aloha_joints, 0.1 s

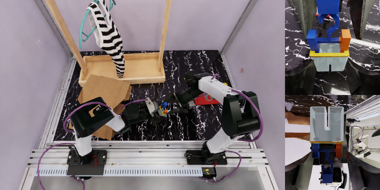R joints 12 96 63 -62 -46 80, 228 -103 140, -22 69 -69, -95 -32 -1, 62. L joints -55 110 31 71 18 2, 223 -89 81, 30 -95 -11, -95 -31 1, 54. Camera -118 7 853, 51 2 -86, 0 -100 -2
[-0.958, 1.915, 0.548, 1.245, 0.306, 0.034, 0.62, 0.213, 1.680, 1.096, -1.089, -0.799, 1.398, 0.70]

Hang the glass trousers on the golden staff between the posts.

[-0.958, 1.915, 0.548, 1.245, 0.306, 0.034, 0.16, 0.271, 1.616, 1.212, -1.202, -0.638, 1.515, 0.70]
